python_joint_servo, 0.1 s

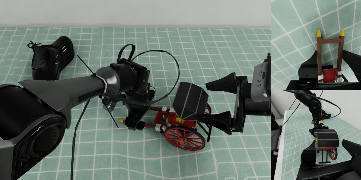R joints -4 82 -44 -99 -61 61, 307 -123 172, 35 82 -45, 92 -39 1, 93. L joints -37 121 -88 -2 48 -106, 365 24 21, 13 -15 -98, 93 -33 18, 73. Camera 12 52 577, 63 -1 -77, -1 -100 1
right.servo_j([-0.062, 1.437, -0.768, -1.735, -1.061, 1.070])
right.gripper.move(0.093)
left.servo_j([-0.648, 2.109, -1.543, -0.032, 0.838, -1.844])
left.gripper.move(0.073)

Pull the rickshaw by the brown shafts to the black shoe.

right.servo_j([-0.015, 1.463, -0.786, -1.722, -1.024, 1.076])
right.gripper.move(0.100)
left.gripper.move(0.070)
